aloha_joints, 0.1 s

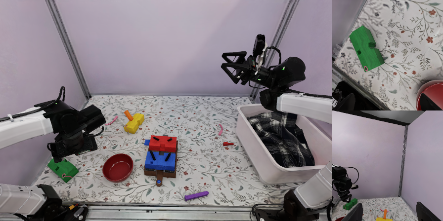R joints 10 91 64 64 -61 29, 355 -186 430, 22 93 30, 96 -26 10, 72. L joints -36 69 56 -80 -24 -69, 174 355 148, 23 34 -91, 55 -82 -17, 86. Camera -172 9 649, 77 2 -64, 2 -100 -1
[-0.632, 1.196, 0.976, -1.389, -0.412, -1.210, 0.91, 0.167, 1.582, 1.109, 1.124, -1.068, 0.502, 0.77]

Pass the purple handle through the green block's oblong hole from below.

[-0.577, 1.082, 0.784, -1.273, -0.489, -1.440, 0.91, 0.167, 1.582, 1.109, 1.124, -1.068, 0.502, 0.77]
